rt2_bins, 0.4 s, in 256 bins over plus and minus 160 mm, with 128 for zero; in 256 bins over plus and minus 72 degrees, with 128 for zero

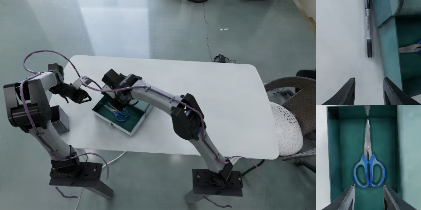R 292 155 125, 20 34 -92, 87 -50 0, 31. L 347 330 81, 25 -46 -85, -57 -78 25, 31. Camera -171 -38 918, 51 1 -86, 5 -100 2

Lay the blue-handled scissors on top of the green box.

0 127 123 119 126 129 127 170 128 128 128 128 128 128 170
